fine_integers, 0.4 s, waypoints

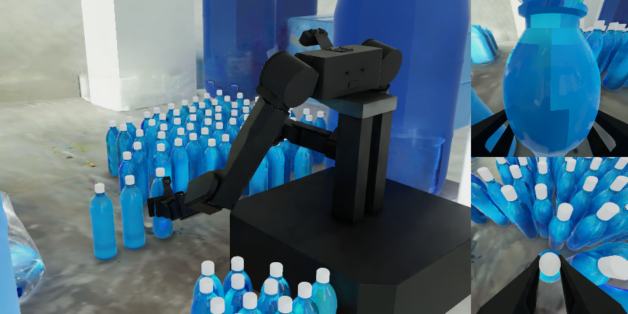R 505 -168 260, 78 5 -63, 7 -100 0, 30. L 541 288 140, 96 -20 -17, -20 -98 1, 90. Camera -976 1230 954, 71 -61 -34, -65 -76 0
50541,-16799,26019,-28064,-950,-13461,2995,54081,28816,14026,22956,-2262,19251,8994

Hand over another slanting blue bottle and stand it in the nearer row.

50985,-16886,25828,-28131,-900,-13342,0,53416,28339,12941,23189,-2516,18912,9606
